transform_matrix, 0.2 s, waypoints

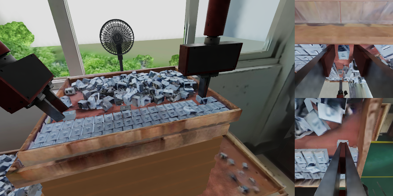R 431 -262 11, 0 0 -100, 2 -100 0, 0. L 441 156 5, 2 -40 -91, 100 4 0, 33. Base. Head -14 30. Camera 85 -11 217, 85 -18 -49, -22 -98 -2
right matrix: 1.000 0.025 -0.002 0.431 0.025 -1.000 -0.002 -0.262 -0.002 0.002 -1.000 0.011; gripper: 0.000
left matrix: -0.032 0.999 0.019 0.441 0.914 0.037 -0.404 0.156 -0.404 0.005 -0.915 0.005; gripper: 0.033
base: 0.000 0.000 0.000
head: -0.244 0.521

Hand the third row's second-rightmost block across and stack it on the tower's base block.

right matrix: 1.000 0.023 -0.007 0.437 0.023 -1.000 -0.005 -0.261 -0.007 0.005 -1.000 0.018; gripper: 0.033
left matrix: -0.032 0.999 0.021 0.442 0.914 0.038 -0.404 0.160 -0.404 0.007 -0.915 0.013
base: -0.001 -0.001 0.000
head: -0.241 0.518
